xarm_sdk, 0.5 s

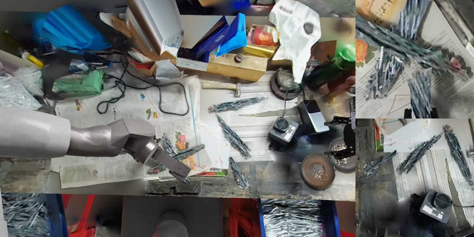R 323 -411 260, 1 49 -87, 99 -10 -4, 70. L 299 74 45, 0 0 -100, -84 55 0, 21. Camera 219 -18 932, 21 1 -98, 3 -100 0
right.set_servo_cartesian([322.9, -411.4, 259.5, -177.2, -29.4, 82.7])
right.set_gripper_position(850)
left.set_servo_cartesian([299.2, 74.4, 44.5, -179.8, 0.0, -123.4])
left.set_gripper_position(256)

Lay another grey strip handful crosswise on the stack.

right.set_servo_cartesian([322.8, -411.1, 259.4, -177.2, -29.4, 82.8])
left.set_servo_cartesian([282.8, 24.1, 44.5, -179.8, 0.1, -139.3])
left.set_gripper_position(0)
